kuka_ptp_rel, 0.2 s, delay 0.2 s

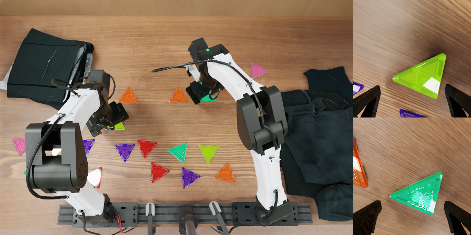R joints 23 134 107 -65 0 -9, 407 -81 24, -3 -2 -100, 52 -85 0, 85. L joints 0 106 62 -50 0 -30, 295 253 23, -6 0 -100, 51 -86 -3, 85. Camera 26 28 899, 32 0 -95, -1 -100 0

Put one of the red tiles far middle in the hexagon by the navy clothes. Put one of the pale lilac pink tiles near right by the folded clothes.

R: PTP_REL {A1 3.17, A2 -1.75, A3 -2.18, A4 0.67, A5 -0.06, A6 -0.75}
R: GRIP(85.4)
L: PTP_REL {A1 5.38, A2 -0.36, A3 -0.49, A4 0.25, A5 -0.27, A6 0.85}
L: GRIP(85.4)
